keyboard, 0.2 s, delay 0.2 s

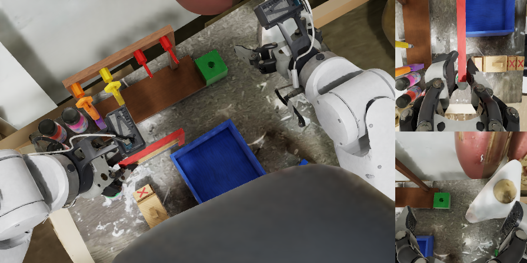R 118 800 352, -44 55 71, 86 2 52, 121. L -119 833 125, 51 81 29, 50 0 -87, 11. Camera 1022, 0 98 21, 100 0 0

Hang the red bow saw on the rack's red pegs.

L> d8 r6 w28 x11
